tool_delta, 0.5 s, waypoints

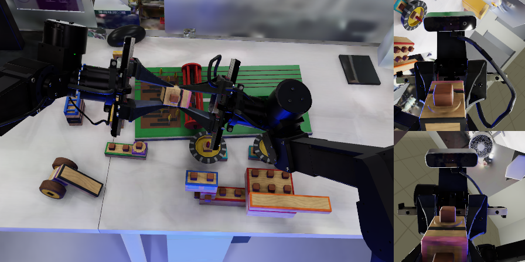R 2 475 405, -98 -14 11, -18 78 -60, 31. L -31 465 402, 95 28 10, 18 -79 59, 31. Camera 700, 4 82 57, 100 -5 0

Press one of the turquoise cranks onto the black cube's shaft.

R501500478500501500514 L502499500500501500469
